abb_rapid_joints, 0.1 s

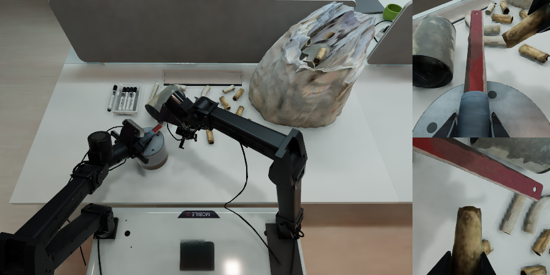R joints 54 109 99 -53 18 -24, 321 38 152, 47 17 -86, 85 -33 41, 23. L joints -10 49 21 2 25 16, 278 180 134, 71 -57 -41, -64 -77 -3, 26. Camera -158 -18 879, 51 -1 -86, 0 -100 1
T_ROB_R: MoveAbsJ [54.0,109.1,99.5,-53.1,17.6,-24.0], vmax, fine, tool0;
T_ROB_R: g_MoveTo 22.7;
T_ROB_L: MoveAbsJ [-10.1,48.7,20.7,2.1,25.4,15.8], vmax, fine, tool0;
T_ROB_L: g_MoveTo 25.8;

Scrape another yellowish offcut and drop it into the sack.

T_ROB_R: MoveAbsJ [49.7,111.6,104.2,-57.1,5.6,-10.5], vmax, fine, tool0;
T_ROB_R: g_MoveTo 0.0;
T_ROB_L: MoveAbsJ [-10.0,49.0,19.9,0.9,26.1,15.6], vmax, fine, tool0;
T_ROB_L: g_MoveTo 0.0;
